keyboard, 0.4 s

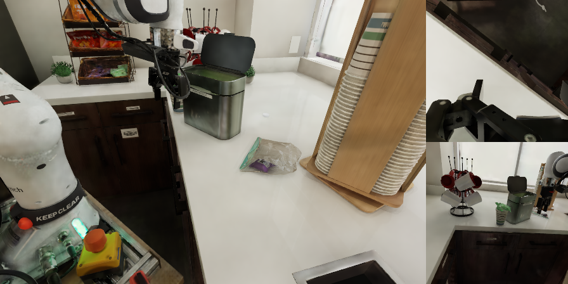R -144 263 630, -9 99 -5, -78 -4 62, 89. Camera 406, 1 54 84, 100 -2 0

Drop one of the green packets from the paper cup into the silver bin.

> a7 r64 w63 k2 q8
